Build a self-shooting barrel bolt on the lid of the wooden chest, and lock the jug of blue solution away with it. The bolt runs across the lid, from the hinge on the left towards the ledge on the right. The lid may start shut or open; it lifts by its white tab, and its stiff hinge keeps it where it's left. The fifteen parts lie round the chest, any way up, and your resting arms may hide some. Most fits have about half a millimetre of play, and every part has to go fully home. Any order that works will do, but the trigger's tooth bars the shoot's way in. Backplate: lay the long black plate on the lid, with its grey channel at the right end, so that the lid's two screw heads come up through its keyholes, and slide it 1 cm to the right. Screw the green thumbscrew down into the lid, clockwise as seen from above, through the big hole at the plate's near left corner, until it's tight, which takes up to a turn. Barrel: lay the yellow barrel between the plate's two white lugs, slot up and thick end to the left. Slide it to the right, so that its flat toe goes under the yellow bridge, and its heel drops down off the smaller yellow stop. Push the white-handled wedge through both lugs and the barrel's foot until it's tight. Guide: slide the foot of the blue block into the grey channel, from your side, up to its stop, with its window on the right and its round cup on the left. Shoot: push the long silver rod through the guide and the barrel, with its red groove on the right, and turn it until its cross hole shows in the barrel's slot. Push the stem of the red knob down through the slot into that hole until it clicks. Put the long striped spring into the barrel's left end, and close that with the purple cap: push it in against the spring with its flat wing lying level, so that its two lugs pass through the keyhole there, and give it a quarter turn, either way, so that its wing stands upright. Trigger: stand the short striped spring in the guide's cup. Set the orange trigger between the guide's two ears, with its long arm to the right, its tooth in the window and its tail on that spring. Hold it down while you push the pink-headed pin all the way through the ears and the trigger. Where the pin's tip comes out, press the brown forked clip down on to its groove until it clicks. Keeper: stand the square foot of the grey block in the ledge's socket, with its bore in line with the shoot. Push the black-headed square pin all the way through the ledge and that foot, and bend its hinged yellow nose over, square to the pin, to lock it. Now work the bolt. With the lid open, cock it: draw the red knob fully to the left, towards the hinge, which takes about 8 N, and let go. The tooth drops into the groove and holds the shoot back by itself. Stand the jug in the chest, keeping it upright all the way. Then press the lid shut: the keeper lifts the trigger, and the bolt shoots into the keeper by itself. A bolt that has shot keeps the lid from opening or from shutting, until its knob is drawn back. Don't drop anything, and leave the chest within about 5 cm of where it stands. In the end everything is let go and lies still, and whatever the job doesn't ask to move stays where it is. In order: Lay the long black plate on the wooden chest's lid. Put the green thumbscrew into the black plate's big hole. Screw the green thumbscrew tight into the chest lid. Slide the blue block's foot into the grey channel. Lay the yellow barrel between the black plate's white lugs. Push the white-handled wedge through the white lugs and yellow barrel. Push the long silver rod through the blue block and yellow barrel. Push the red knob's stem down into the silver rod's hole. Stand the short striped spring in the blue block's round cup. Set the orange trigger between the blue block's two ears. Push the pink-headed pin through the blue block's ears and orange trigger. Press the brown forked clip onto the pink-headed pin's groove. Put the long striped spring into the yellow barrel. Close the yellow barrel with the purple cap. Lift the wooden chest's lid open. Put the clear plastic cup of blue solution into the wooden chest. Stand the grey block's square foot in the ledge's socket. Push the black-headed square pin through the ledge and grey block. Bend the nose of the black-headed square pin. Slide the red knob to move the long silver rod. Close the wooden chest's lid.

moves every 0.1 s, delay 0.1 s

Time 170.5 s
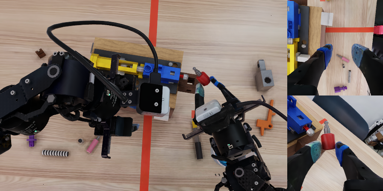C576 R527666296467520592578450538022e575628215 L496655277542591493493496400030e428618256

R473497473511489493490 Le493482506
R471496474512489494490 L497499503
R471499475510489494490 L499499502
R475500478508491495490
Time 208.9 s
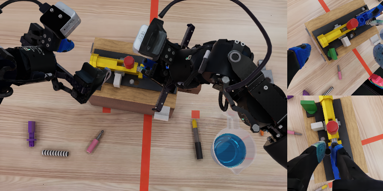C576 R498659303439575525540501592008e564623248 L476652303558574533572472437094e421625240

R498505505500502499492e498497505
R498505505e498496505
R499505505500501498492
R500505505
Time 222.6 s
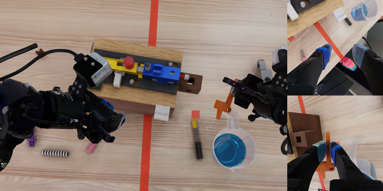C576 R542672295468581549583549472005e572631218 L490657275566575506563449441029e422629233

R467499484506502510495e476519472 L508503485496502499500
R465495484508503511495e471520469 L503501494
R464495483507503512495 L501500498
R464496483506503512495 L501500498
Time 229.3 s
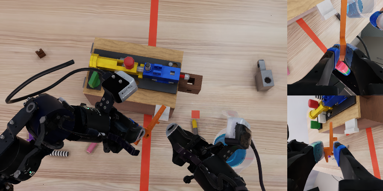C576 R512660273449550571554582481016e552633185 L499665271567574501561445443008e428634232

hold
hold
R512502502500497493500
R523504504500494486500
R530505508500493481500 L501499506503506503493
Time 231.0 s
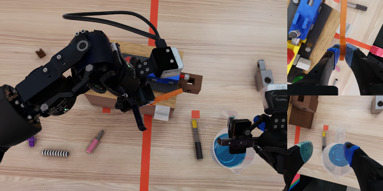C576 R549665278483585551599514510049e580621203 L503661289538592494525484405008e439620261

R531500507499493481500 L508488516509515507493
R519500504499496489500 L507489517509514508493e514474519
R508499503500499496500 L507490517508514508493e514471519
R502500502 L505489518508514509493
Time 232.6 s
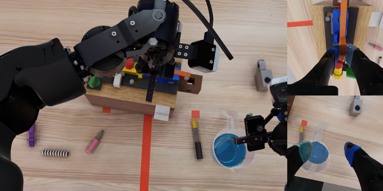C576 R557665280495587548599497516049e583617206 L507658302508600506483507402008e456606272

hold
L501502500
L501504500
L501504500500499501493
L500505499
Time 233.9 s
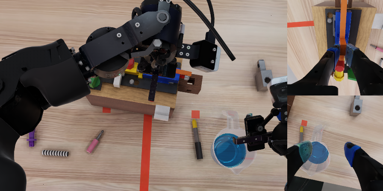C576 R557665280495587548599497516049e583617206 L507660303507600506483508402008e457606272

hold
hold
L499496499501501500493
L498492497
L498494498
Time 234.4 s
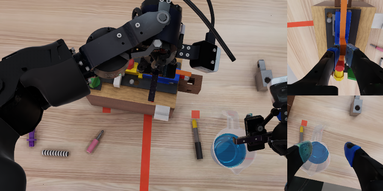C576 R557665280495587548599497516049e583617206 L507659302507600506482507402008e457606272

L498496501
L498498502
L499498502
L499498502
L499498502
L499498502
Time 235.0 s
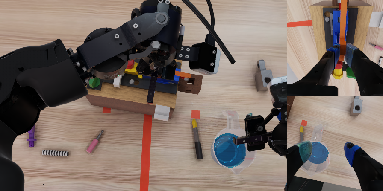C576 R557665280495587548599497516049e583617206 L507658301507600506482508402008e456606272

L500499501
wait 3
L500503499499501499493
L500505498
L500506498
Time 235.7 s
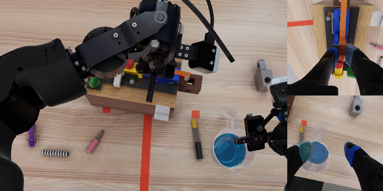C576 R557665280495587548599497516049e583617206 L507658302508600506482508402008e456606272

L500506498
L500506498
L500506499
L501506500
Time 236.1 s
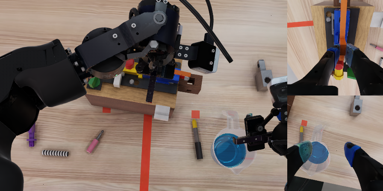C576 R557665280495587548599497516049e583617206 L507659302508599507482508402008e456606272

L501506501
L502506500
L501506499
L501507498
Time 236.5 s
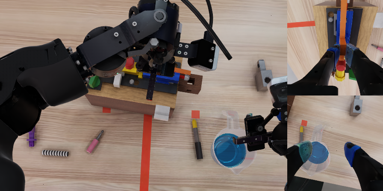C576 R557665280495587548599497516049e583617206 L507659303508599507482508402008e457606272

L501508498
L500500500500500500493
hold
hold
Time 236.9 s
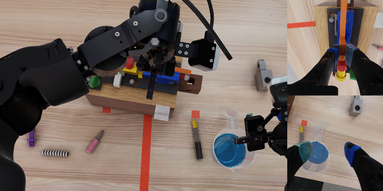C576 R557665280495587548599497516049e583617206 L507659303508599507482509402008e457606272

L499502500
L499500499
L499497498
L498497496499500501493
L498497494498501502493
L499497496
hold
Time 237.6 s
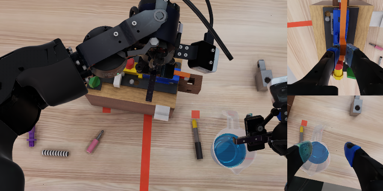C576 R557665280495587548599497516049e583617206 L506659301507600505482506402008e456606272

hold
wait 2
L500502499501500499493
L501504498
L500506498
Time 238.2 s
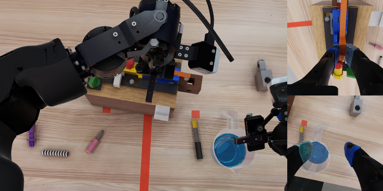C576 R557665280495587548599497516049e583617206 L507658302508600506481508402008e456606272

L500506499
L500506500
L500506500
L500506501
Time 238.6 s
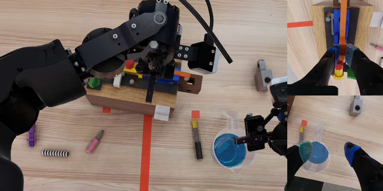C576 R557665280495587548599497516049e583617206 L506659302508599507482508402008e456606272

L502505500
L502506501
L501506501
L501506499
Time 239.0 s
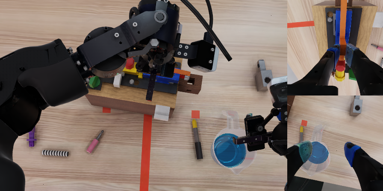C576 R557665280495587548599497516049e583617206 L507660303508599506482508402008e457606272

L501506499
L501507498
L501507498
L501505498
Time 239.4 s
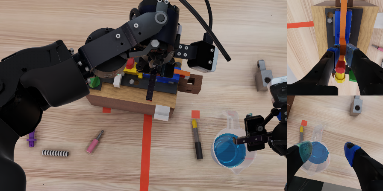C576 R557665280495587548599497516049e583617206 L507661303508599506482508402008e457607272

L501504499
L500503499
L500503499
L500503499
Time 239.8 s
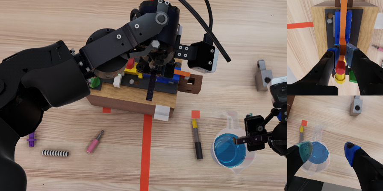C576 R557665280495587548599497516049e583617206 L507661303508599506481508402008e457607272

L501503499
L500503499
L500500500
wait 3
L500499500
L500498500498501499493
hold
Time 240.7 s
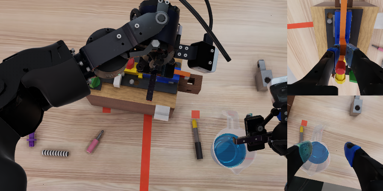C576 R557665280495587548599497516049e583617206 L507662303508600505481507402008e457607272

L501499500499501499493
L501501499
L500503498
L500503499
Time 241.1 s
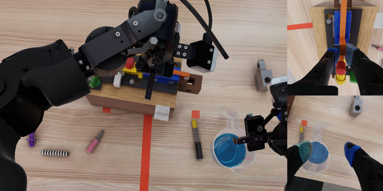C576 R557665280495587548599497516049e583617206 L507662303509600504480506402008e457607272

L501503499499499500493
L501503498
L500502498
L500502498
L500502498
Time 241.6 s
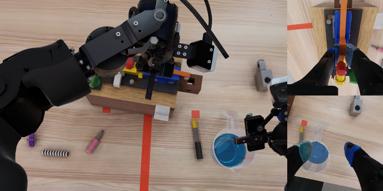C576 R557665280495587548599497516049e583617206 L507662303509600504481506402008e457607272

L500502498
L500501498
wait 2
L500501500500500500514
L500501500500500500509
L499488499500500500506
L498473501
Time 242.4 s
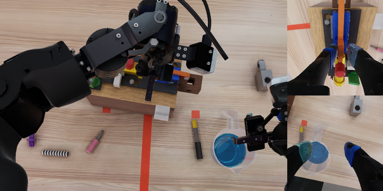C576 R557665280495587548599497516049e583617206 L507663302508600503481504402017e456607272

L494474500501497497500
L490481498502494494500
L481495494503489492500
L477504492503486490500
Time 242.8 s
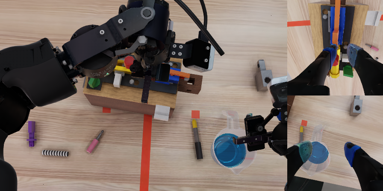C576 R557665280495587548599497516049e583617206 L504656300514599505490507401017e449607270

L474515486502484491500
L474521483502483492500
L477525481501484493500
L478526480500485494500
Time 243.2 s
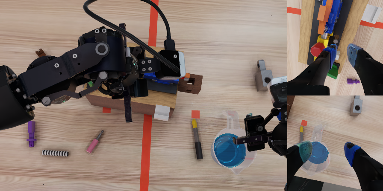C576 R557665280495587548599497516049e583617206 L495663294524596513514510401017e435613263

L484519485500489496500e482522475
L484519484500489495507e483522471
L484522481501485493507
L483520483499489496505
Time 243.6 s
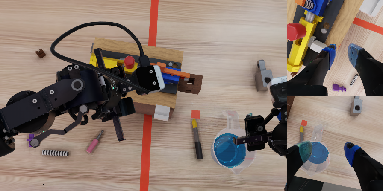C576 R557665280495587548599497516049e583617206 L489671287529594520533509406023e427619253

L482519484499489496505
L480519485502485494500
L483515486500490497500e487506473
L482516485500490497500e488505472
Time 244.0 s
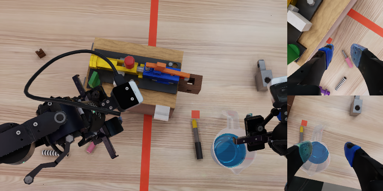C576 R557665280495587548599497516049e583617206 L483678282532592524546507412027e421621244

L483518484503485493500
L483517484500490497500
L482518482499491498506
L483518485502486495506
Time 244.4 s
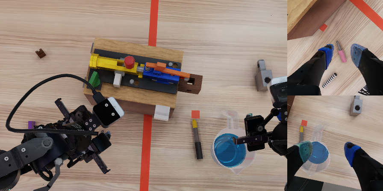C576 R557665280495587548599497516049e583617206 L478684277535587533562505421030e416622234

L483518483499489498500
L484517482499490498500
L486515487502489496500
L484517484501490498500
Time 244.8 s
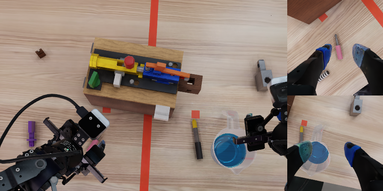C576 R557665280495587548599497516049e583617206 L472691270534585540573502432033e414621228

L489511490500494499500
L492508491500495499500
L491506495501494499500
L491507494500494499500
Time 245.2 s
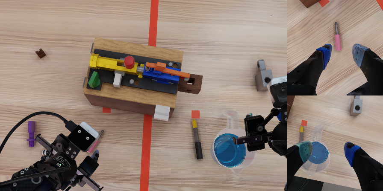C576 R557665280495587548599497516049e583617206 L469695266533584542579500439033e413620224

L492505497501495499500
L493504498501496499500
L493504498501496500500
L493504499502496500500
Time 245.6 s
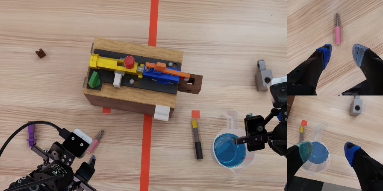C576 R557665280495587548599497516049e583617206 L467697264531584545583499444033e413620222

L494504498501496499500
L495503499501497500500
L497500502
L499499504
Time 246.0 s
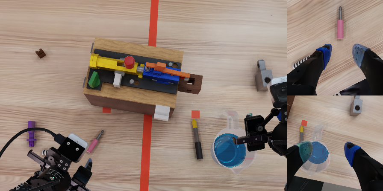C576 R557665280495587548599497516049e583617206 L465698262530584546584499446033e412620221

L499498505
L499498505
L499498505
L499499504
L500499503
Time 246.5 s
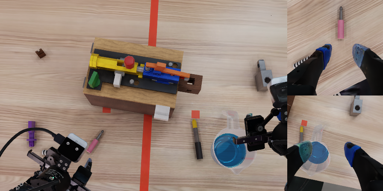C576 R557665280495587548599497516049e583617206 L465698262530583546585499447033e413621221

L500499502
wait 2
L502506504
L504512508
L507514512
L509514512500501500500
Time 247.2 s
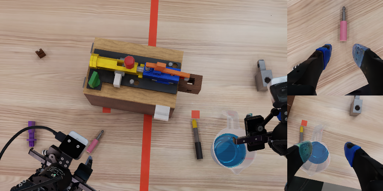C576 R557665280495587548599497516049e583617206 L466702265529583547585500448033e415623221

L509514512
L509513511
L507508507
L505502503
